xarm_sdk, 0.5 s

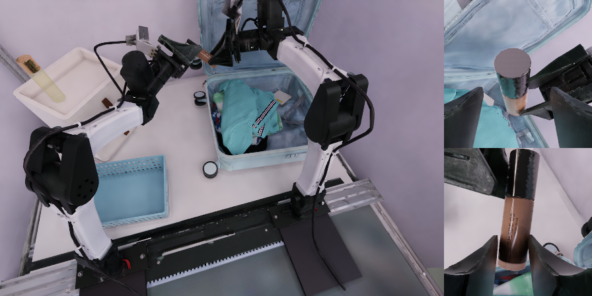R 463 -130 324, 33 93 -18, 94 -33 6, 31. L 474 -67 338, 68 -71 20, -55 -31 78, 68. Camera -116 3 720, 51 -15 -85, -27 -96 0
right.set_servo_cartesian([463.2, -129.6, 324.5, 160.7, -79.0, 89.9])
right.set_gripper_position(306)
left.set_servo_cartesian([474.0, -66.6, 338.5, 75.4, -36.4, 52.7])
left.set_gripper_position(675)

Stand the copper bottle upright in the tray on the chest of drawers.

right.set_servo_cartesian([463.2, -132.4, 333.9, 149.2, -79.3, 101.3])
right.set_gripper_position(0)
left.set_servo_cartesian([491.4, -82.4, 339.7, 75.9, -35.7, 52.3])
left.set_gripper_position(686)
